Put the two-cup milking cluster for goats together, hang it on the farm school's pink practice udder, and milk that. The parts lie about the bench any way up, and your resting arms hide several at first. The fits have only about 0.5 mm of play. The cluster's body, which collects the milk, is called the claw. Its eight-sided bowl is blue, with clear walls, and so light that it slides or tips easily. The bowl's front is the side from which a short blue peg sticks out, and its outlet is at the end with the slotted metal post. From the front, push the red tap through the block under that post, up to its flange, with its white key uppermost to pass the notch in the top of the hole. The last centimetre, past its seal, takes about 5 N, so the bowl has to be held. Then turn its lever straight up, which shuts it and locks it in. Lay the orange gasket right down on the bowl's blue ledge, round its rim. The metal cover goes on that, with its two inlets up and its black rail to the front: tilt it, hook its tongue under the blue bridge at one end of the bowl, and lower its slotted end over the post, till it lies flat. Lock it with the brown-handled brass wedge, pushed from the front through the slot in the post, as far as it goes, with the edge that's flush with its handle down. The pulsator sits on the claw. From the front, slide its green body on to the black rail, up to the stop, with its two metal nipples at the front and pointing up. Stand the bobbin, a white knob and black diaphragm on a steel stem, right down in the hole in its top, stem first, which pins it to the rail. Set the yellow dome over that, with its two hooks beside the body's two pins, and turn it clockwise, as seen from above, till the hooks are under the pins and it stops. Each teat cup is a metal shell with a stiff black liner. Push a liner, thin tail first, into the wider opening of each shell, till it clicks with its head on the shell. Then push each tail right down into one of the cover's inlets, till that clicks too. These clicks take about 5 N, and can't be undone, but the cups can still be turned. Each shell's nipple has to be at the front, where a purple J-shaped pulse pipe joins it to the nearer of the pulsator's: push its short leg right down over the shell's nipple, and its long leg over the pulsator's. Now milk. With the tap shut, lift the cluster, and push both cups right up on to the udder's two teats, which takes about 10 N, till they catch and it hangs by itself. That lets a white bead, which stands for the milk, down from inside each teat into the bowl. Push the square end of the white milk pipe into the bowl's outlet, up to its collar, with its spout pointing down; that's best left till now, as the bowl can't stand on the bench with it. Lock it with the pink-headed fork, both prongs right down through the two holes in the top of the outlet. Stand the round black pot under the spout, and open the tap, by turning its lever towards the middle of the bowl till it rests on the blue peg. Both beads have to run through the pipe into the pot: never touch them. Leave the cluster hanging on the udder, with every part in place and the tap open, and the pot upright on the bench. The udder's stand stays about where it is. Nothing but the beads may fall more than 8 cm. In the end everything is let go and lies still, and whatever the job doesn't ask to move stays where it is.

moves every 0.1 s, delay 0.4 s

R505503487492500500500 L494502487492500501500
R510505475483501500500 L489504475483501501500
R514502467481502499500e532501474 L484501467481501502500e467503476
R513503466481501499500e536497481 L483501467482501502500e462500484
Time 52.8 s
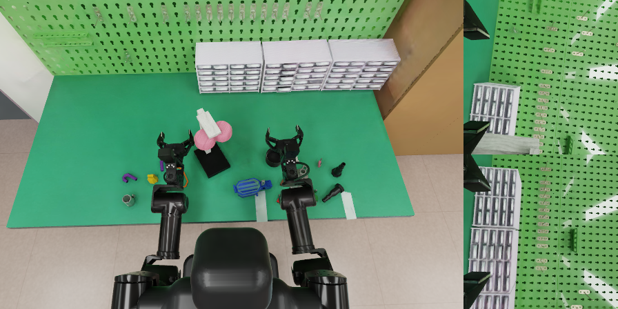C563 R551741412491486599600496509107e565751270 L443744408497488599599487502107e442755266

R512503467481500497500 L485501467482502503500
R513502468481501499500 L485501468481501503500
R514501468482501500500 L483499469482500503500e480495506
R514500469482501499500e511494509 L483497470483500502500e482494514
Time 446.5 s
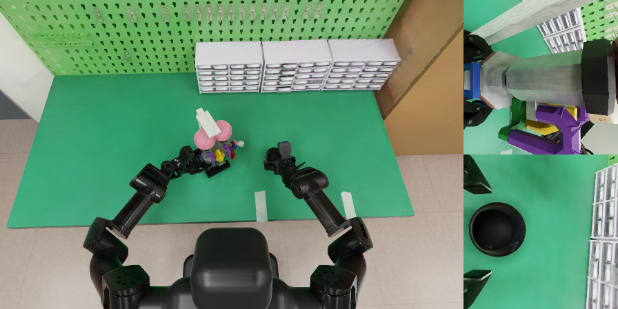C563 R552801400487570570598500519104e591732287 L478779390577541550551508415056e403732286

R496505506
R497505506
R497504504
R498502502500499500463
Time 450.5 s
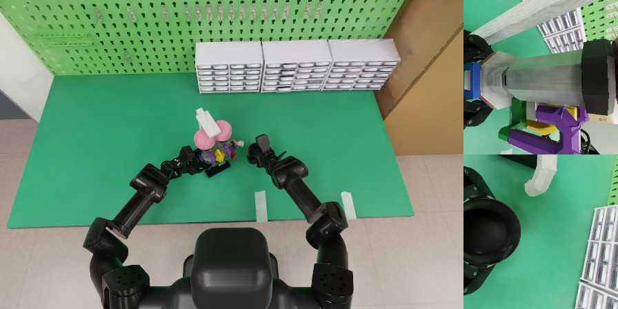C563 R528803410472569567591498541083e573729300 L478779390577541550551508415056e403732286

R486496504500496501490
R489497505
R491499504
R488498504
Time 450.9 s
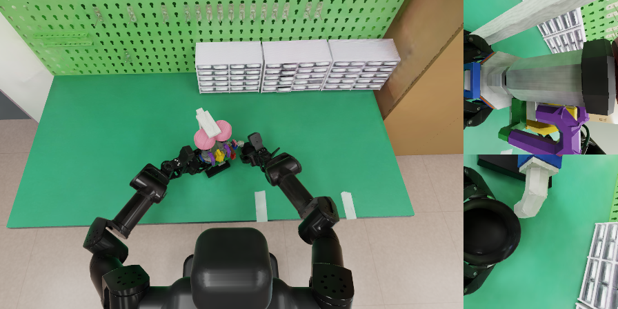C563 R519804410465571562587499550083e567727304 L478779390577541550551508415056e403732286

R490498504
R491499504500499500490
R491499503
R491497504
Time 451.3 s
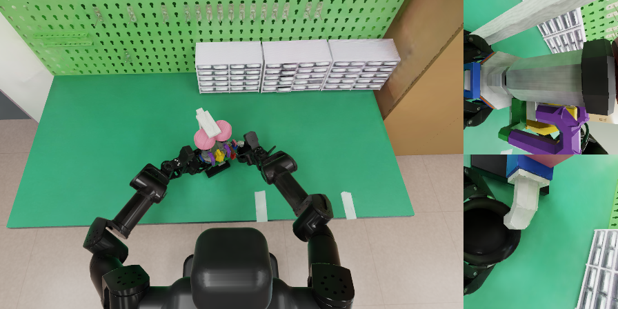C563 R514804411464571561586500552083e562726305 L478779390577541550551508415056e403732286

R493497504
R496498503
R498498502
R499498501
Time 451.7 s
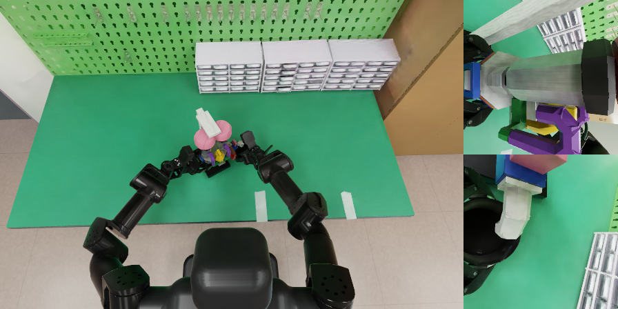C563 R511804412463571560585500552083e558725307 L478779390577541550551508415056e403732286

R500498501
R500498501
hold
hold
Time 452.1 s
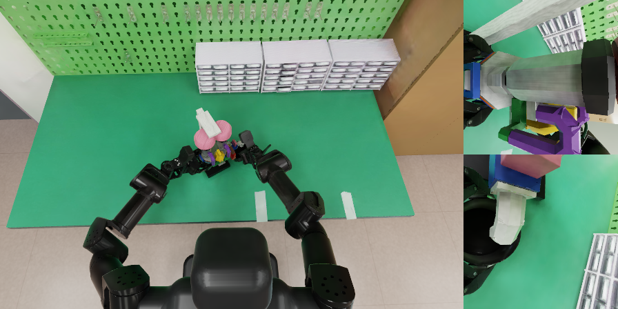C563 R510804412463571560585500552083e556724307 L478779390577541550551508415056e403732286

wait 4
R500502500
R500505500
R500508500498500499490
R498507500
R497503500
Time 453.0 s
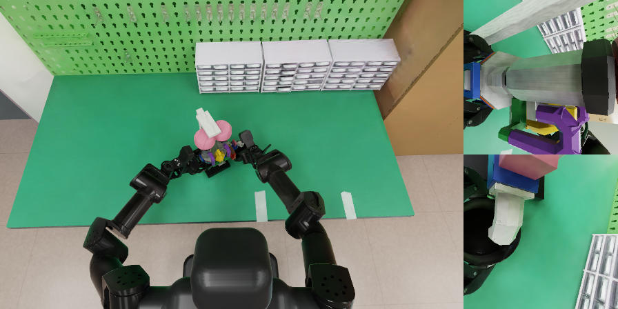C563 R510804413463570561585500553083e556724307 L478779390577541550551508415056e403732286

R499503498
R500503498
R500503498
R500503498
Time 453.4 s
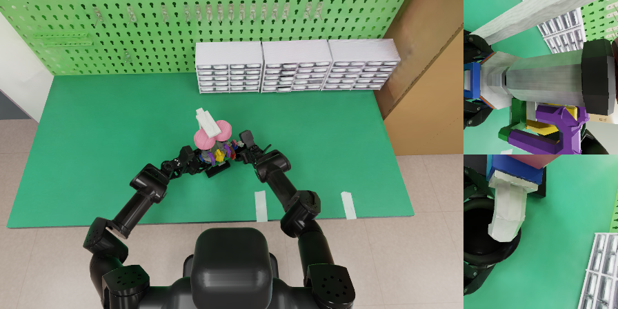C563 R510806413463571560585500552083e552723308 L478779390577541550551508415056e403732286

R500503498
R500503498
R500502498
R500502498
R500502498
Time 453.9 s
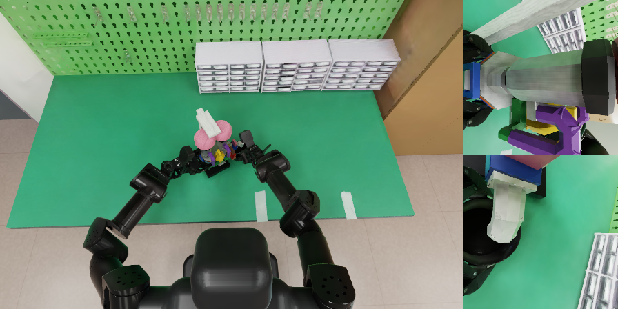C563 R510806413463571560585500552083e552723308 L478779390577541550551508415056e403732286

R501502499
R501502499
R502502499
R502502499500500500514
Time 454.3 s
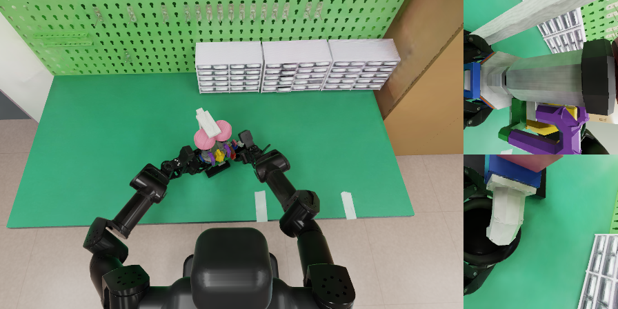C563 R510806413463571560585500553083e552722308 L478779390577541550551508415056e403732286

R501502499500500500512
R501500500500500500510
R499496503
R499496503
R499496503
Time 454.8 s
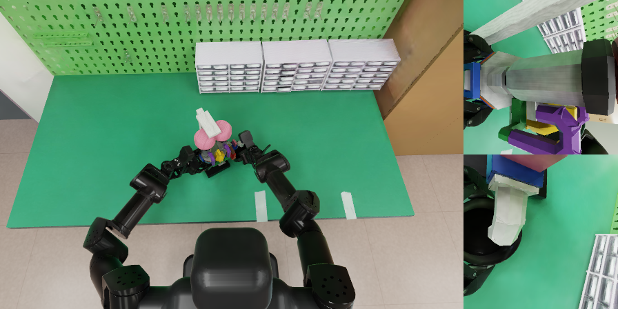C563 R510807412463572559585500553088e552723308 L478779390577541550551508415056e403732286

R499497502
R505486491
R511476481
R523469474504500503500e576518472
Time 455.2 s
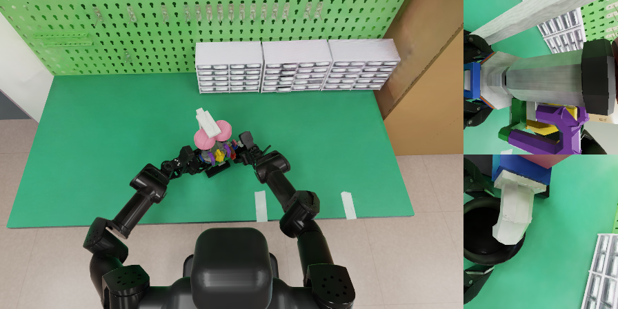C563 R510807412464572559585500553094e553723308 L478779390577541550551508415056e403732286

R529468473507500506500
R526472471510501508479
R521472472513501510479
R510479469513501511462
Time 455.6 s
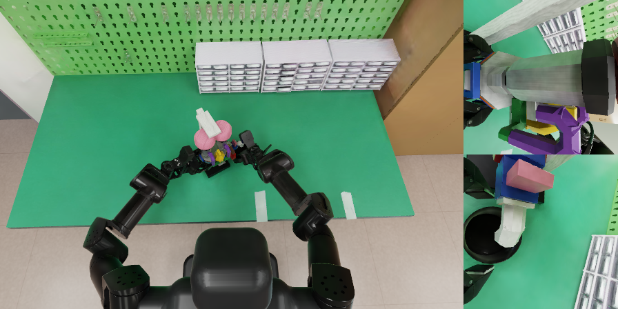C563 R511799409462570561585500553094e566726304 L478779390577541550551508415056e403732286

R503483470512501510474
R490488469512500510466
R486492473511501509478
R487499479506500507486
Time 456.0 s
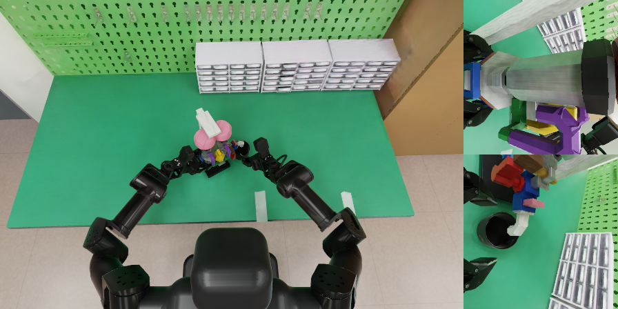C563 R519784400455553572585502552073e588732290 L478779390577541550551508415056e403732286

R486502484504500505500
R485501488504500504500
R483502488503500504500
R487502491503500503500
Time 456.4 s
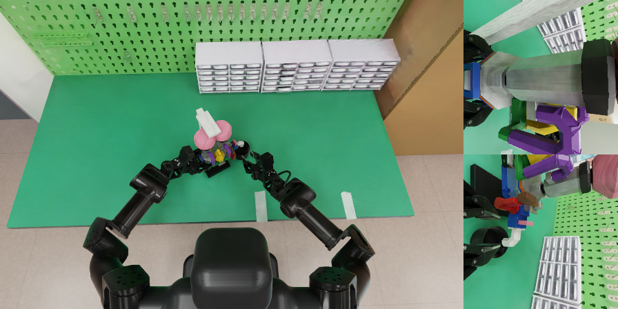C563 R516777390450533580585505552036e594737279 L478779390577541550551508415056e403732286

R490503493502500502500
R492504494501500502500
R492502494502500502500
R492503494
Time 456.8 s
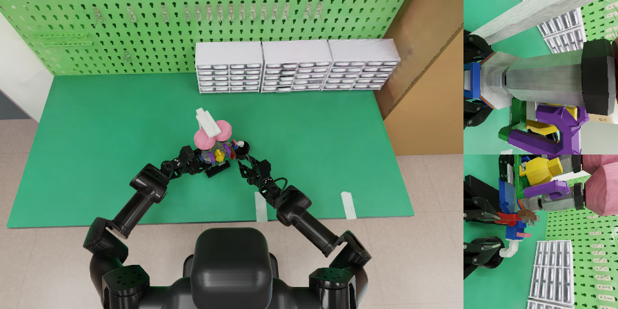C563 R511776387448524582585506552034e592740275 L478779390577541550551508415056e403732286

R492503494501500502500
R494502495e494506494
R496504496
R499503498
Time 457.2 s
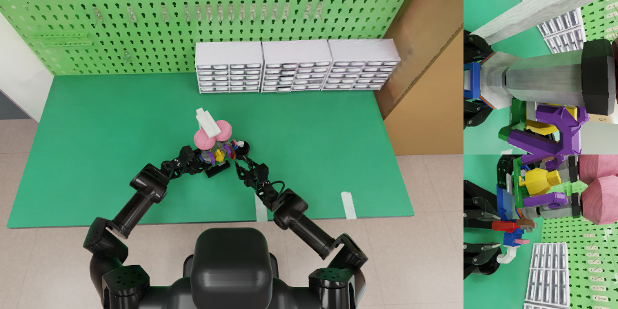C563 R508775385448520583585507552034e590741274 L478779390577541550551508415056e403732286

hold
hold
hold
hold
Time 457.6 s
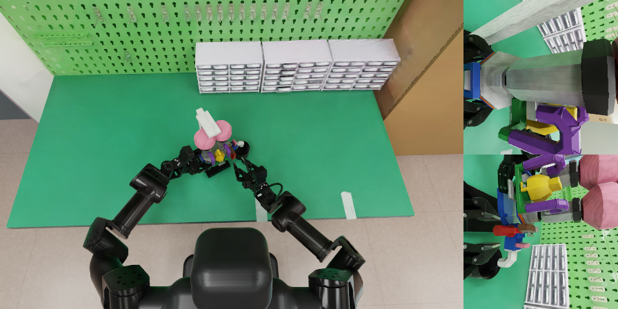C563 R506776383447519583585507552034e588743273 L478779390577541550551508415056e403732286

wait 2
R495502506
R492503511501501500500
R491502513
R492502511
R494501509
R495500508
R495499507
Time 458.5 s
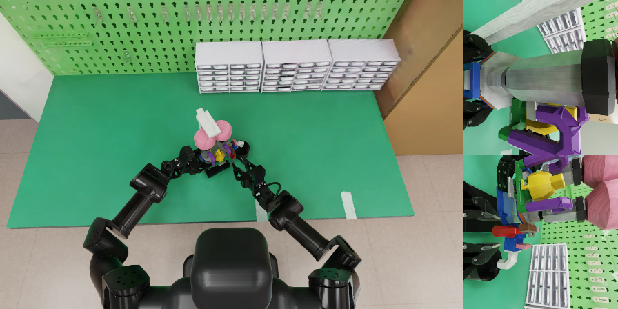C563 R504777386448519583585507552034e585744274 L478779390577541550551508415056e403732286

R495499507
R495500507
R497500506
R498499504501500500474
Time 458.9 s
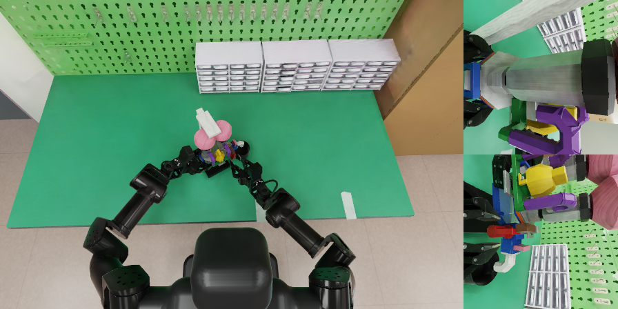C563 R502778389448518583585507551034e582744276 L478779390577541550551508415056e403732286

R499499502501500500474
R499499500500500500483
R500499500500500500489
R500499500500500500489
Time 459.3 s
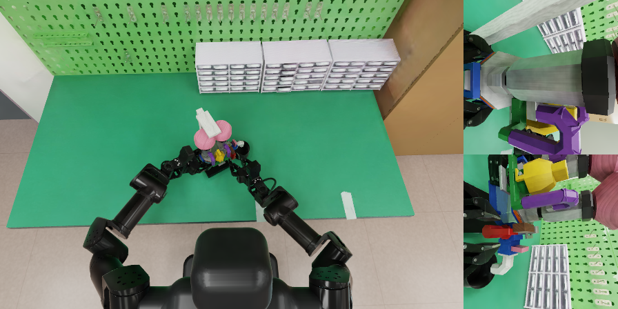C563 R501779391448518584585507551030e580744278 L478779390577541550551508415056e403732286

R500499500500500500489
hold
hold
hold
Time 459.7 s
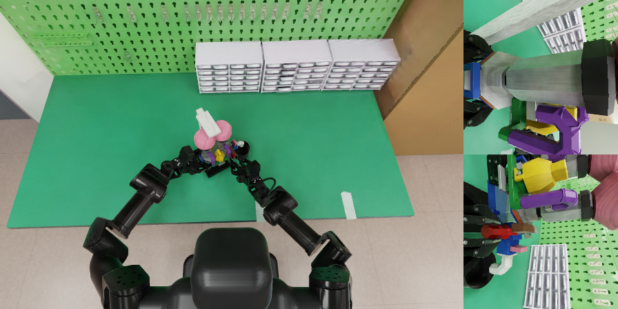C563 R501778391448518584586507551020e579744278 L478779390577541550551508415056e403732286

hold
R500500501504500493490
R500499501507500486490
R500499501508501483490
R500499501509501483490
R500500500510501484490
R500500500510501484490
R500500500509501483490
R500499500509501483490
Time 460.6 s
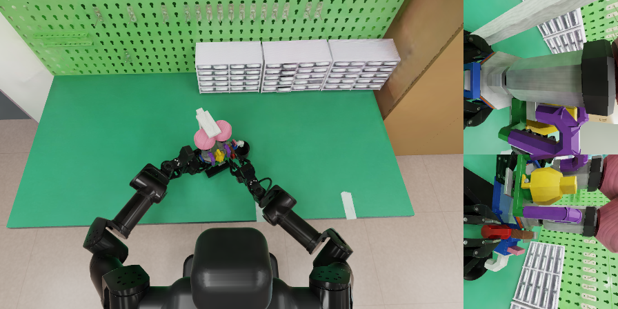C563 R501778391453519586585486550020e580743279 L477779390576541550552508415056e403732286

R500499500509501484490
R500500501510501484490
R500500501510501484490
R500500501509502484490
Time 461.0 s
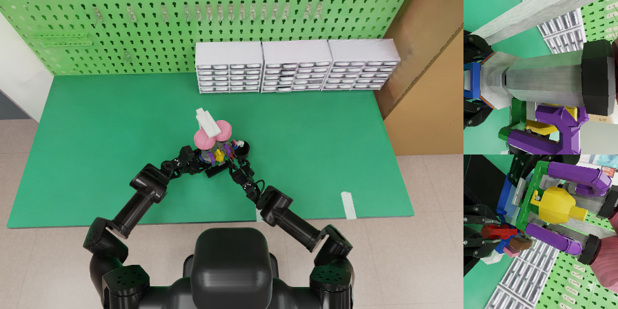C563 R501778391459517590580459544020e581742282 L477779390576541550551508415056e403732286

R499499501509502483490
R499499501509501483490
R500500501510501484490
R500500501510501484490
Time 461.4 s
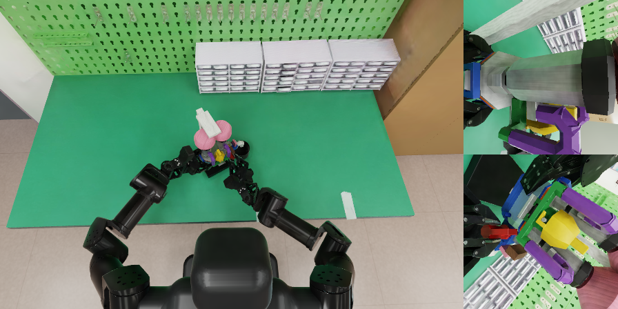C563 R501778391464513592568436536020e580741284 L478779390577541550551508415056e403732286

R499500501510502484490
R499499501509502484490
R499499501509502483490
R500500501510501483490
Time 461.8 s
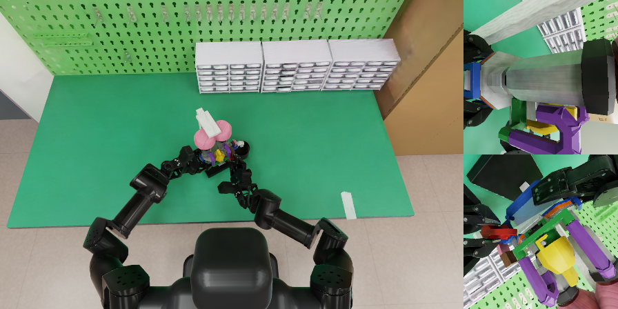C563 R501778391468507594551417524020e579740286 L478779390577541550551508415056e403732286

R500500501510501484490
R499500501509501484490
R499500501505501490490
R499500501502501497490e496503498
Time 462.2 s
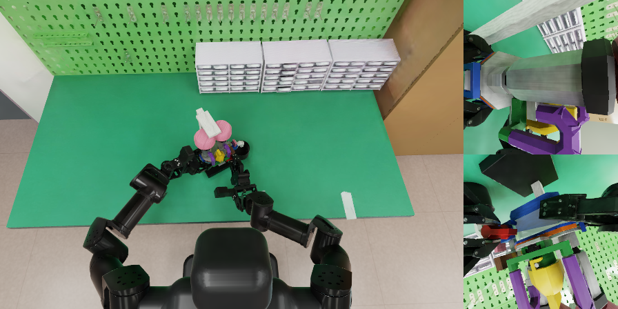C563 R501778391471501596530405510020e576739288 L478779390577541550551508415056e403732286

Re498503497
hold
hold
hold
